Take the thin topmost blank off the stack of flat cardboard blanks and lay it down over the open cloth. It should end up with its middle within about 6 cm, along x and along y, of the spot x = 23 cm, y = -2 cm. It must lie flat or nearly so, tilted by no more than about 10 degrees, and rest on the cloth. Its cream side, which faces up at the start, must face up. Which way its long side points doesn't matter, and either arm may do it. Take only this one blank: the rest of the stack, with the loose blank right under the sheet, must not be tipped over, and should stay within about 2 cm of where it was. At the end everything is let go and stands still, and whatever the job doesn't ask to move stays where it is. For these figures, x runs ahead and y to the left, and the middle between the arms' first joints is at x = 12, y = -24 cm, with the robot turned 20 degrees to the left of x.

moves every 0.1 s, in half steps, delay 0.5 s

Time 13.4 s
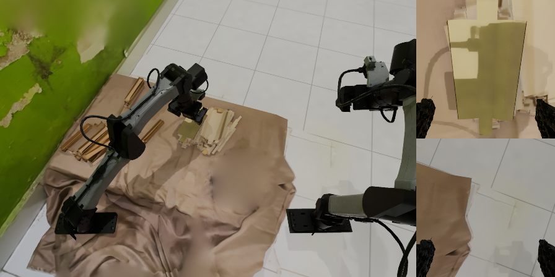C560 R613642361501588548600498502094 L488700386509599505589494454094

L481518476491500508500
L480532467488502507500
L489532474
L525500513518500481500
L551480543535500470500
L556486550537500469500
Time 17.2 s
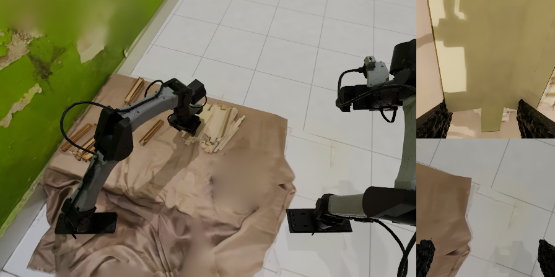C560 R613642361501588548600498502094 L485712378505600499588495454061

L495452489
L485450476493500505500
L473452462489500509500
L464470457483500512500
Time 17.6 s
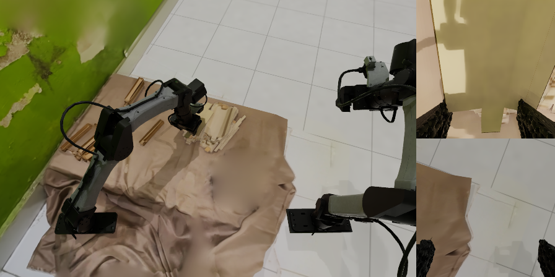C560 R613642361501588548600498502094 L486712379506600500588494454061

L466470460485502511500
L473470466489502509500
L478468468490502507500
L479468470492502506500
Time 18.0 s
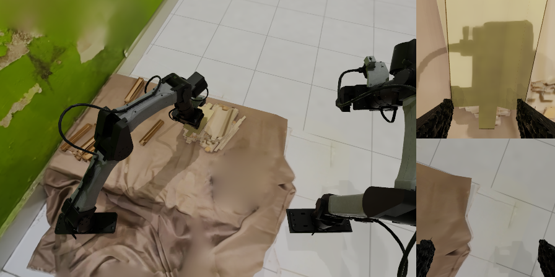C560 R613642361501588548600498502094 L489706383512599506588493454060

L477468473492502506500
L479470472492502506500
L482472477493502505500
L486478482494502502500
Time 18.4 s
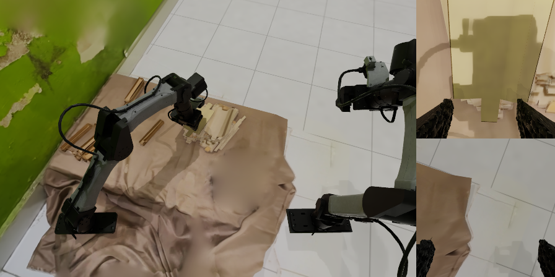C560 R613642361501588548600498502094 L487706381509600503589493454060

L489490485494500502500
L493502490
L497510493
L498510496
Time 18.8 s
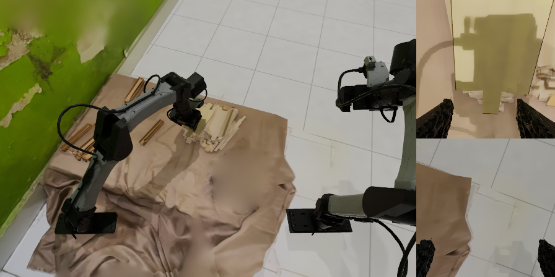C560 R613642361501588548600498502094 L486704380508600502589494454060

L501510497
L500510500
L500510500
L500510500
